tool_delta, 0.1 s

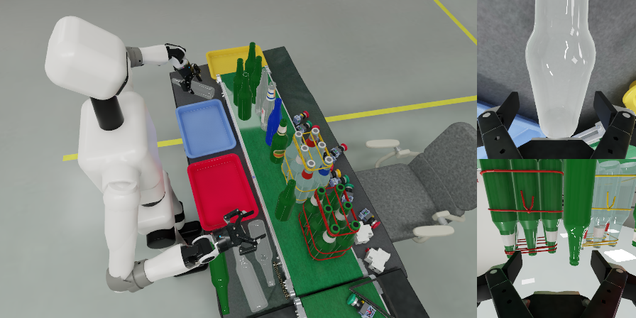R 75 985 384, 91 0 41, -41 0 91, 88. L -219 1167 1218, 36 93 -2, 42 -14 90, 88. Camera 1215, 0 84 55, 100 0 0

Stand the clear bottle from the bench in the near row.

R500500500500500500501 L504501519500499500501
